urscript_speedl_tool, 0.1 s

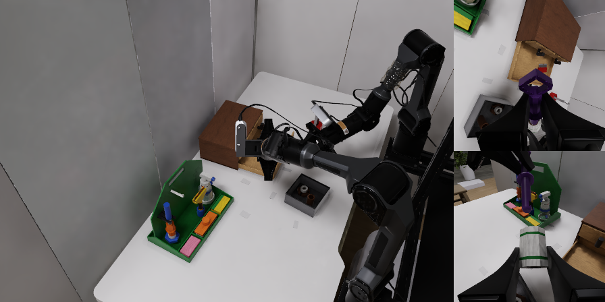R 224 877 861, -88 32 -34, -36 0 93, 31. L 100 812 802, -7 74 67, 1 -67 75, 13. Camera 1046, 0 71 70, 100 0 0

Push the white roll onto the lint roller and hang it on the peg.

speedl(in_tool([0.028, -0.006, 0.021, 0.00, 0.00, 0.00]), a=5) # right
rq_move(203) # right
speedl(in_tool([0.000, 0.000, 0.000, 0.00, 0.00, 0.00]), a=5) # left
rq_move(255) # left
